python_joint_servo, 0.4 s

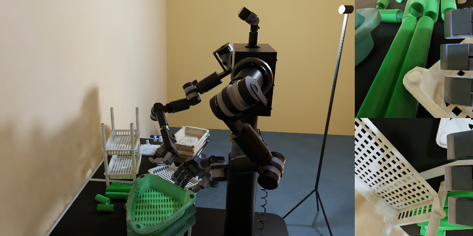R joints 144 -68 -144 -47 97 81 -146, 418 -65 97, 86 6 -51, 14 -98 11, 41, tips -112 -63 133, -108 -111 133, -84 -130 134, -61 -149 126. L joints -51 -97 -84 100 -45 -26 -44, 228 116 29, 47 71 -53, 82 -57 -2, 36, tips -111 66 130, -104 107 130, -80 126 132, -57 145 124. Camera 72 1489 920, 13 -93 -34, -99 -14 0
right.servo_j([2.507, -1.195, -2.519, -0.812, 1.691, 1.417, -2.547])
right.gripper.move(0.041)
right.move_thumb(-0.112, -0.063, 0.133)
right.move_index(-0.108, -0.111, 0.133)
right.move_middle(-0.084, -0.130, 0.134)
right.move_ring(-0.061, -0.149, 0.126)
left.servo_j([-0.890, -1.695, -1.473, 1.749, -0.777, -0.459, -0.777])
left.gripper.move(0.036)
left.move_thumb(-0.111, 0.066, 0.130)
left.move_index(-0.104, 0.107, 0.130)
left.move_middle(-0.080, 0.126, 0.132)
left.move_ring(-0.057, 0.145, 0.124)

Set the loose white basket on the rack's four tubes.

right.servo_j([2.500, -1.231, -2.565, -0.725, 1.675, 1.402, -2.691])
right.gripper.move(0.042)
right.move_index(-0.109, -0.112, 0.133)
right.move_ring(-0.061, -0.150, 0.126)
left.servo_j([-0.892, -1.729, -1.435, 1.705, -0.748, -0.423, -0.760])
left.gripper.move(0.035)
left.move_middle(-0.080, 0.125, 0.132)
left.move_ring(-0.057, 0.144, 0.123)
